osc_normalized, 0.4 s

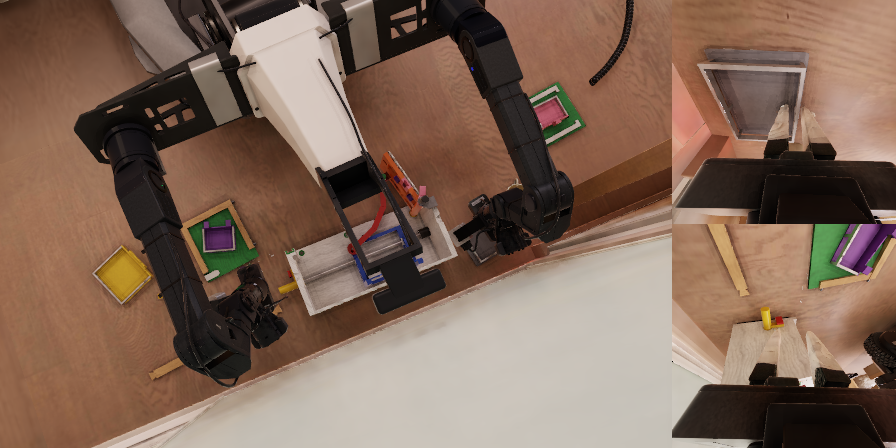R 199 -234 149, -21 19 -96, -97 5 22, 31. L 277 310 22, 0 0 -100, -99 -10 0, 13. Camera 328 -115 1494, -13 6 -99, 42 91 0

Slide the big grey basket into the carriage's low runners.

[-0.040, -0.063, -0.016, -0.062, 0.029, -0.047, 0.36, 0.008, 0.006, 0.074, -0.002, 0.000, 0.000, 1.00]
